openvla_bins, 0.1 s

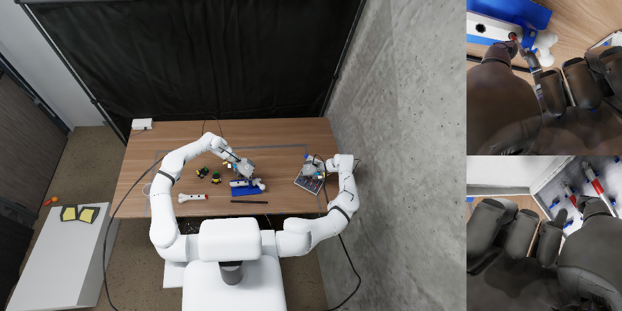R 465 136 1509, 31 32 89, 82 38 -42, 19, tips -59 -149 230, -57 -175 231, -30 -144 134, -9 -147 131, 10 -154 123. L 70 129 1417, 6 31 95, 98 16 -11, 15, tips -58 155 221, -57 178 222, -30 153 127, -9 155 123, 10 161 115. Camera 1392, -1 -54 -84

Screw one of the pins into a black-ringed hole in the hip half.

128 129 130 128 128 128 48 128 128 128 128 128 128 128 128 128 128 128 128 128 128 128 128 128 128 128 128 128 48 128 128 128 128 128 128 128 128 128 128 128 128 128 128 128
